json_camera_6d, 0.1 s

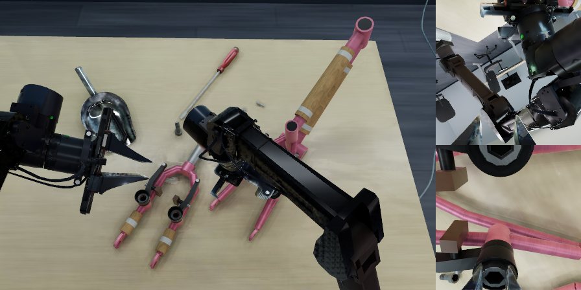R 52 50 830, 22 26 94, -55 83 -10, 20. L -125 40 616, 90 21 38, 22 -98 2, 27. Camera 849, 0 -50 -86
{"right": {"position": [0.052, 0.050, 0.830], "rotation": [0.806, 0.494, -0.326, -0.550, 0.829, -0.102], "gripper": 0.020}, "left": {"position": [-0.125, 0.040, 0.616], "rotation": [-0.374, -0.069, 0.925, 0.219, -0.975, 0.016], "gripper": 0.027}}

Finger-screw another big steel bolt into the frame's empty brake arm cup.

{"right": {"position": [0.052, 0.050, 0.828], "rotation": [0.726, 0.602, -0.331, -0.653, 0.755, -0.057], "gripper": 0.000}, "left": {"position": [-0.125, 0.040, 0.616], "rotation": [-0.374, -0.069, 0.925, 0.219, -0.976, 0.016], "gripper": 0.028}}
